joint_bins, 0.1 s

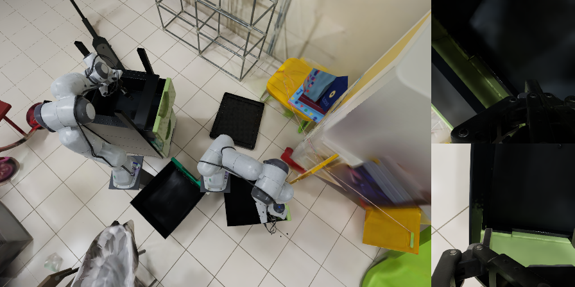R joints -123 50 5 -131 31 184 -77, -251 -692 318, -1 -6 -100, 97 25 -3, 88. L joints -17 -1 24 -134 -24 111 70, 421 270 678, -26 -43 -87, 71 53 -47, 0. Camera -313 -311 1944, 32 1 -95, 3 -100 0

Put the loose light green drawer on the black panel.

117 135 132 135 125 129 125 255 127 123 125 129 132 127 129 0
